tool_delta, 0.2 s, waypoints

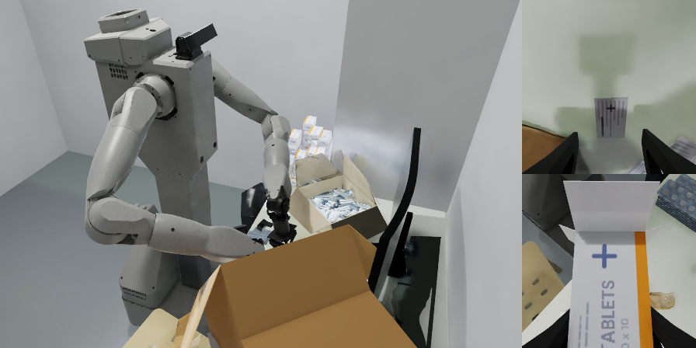R -65 1044 996, -23 76 61, 94 0 35, 51. L 90 1083 1076, 15 99 -8, 57 -2 82, 50. Camera 1134, 0 56 83, 100 0 0

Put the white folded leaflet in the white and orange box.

R499502496500500499496 L503500503499501501501
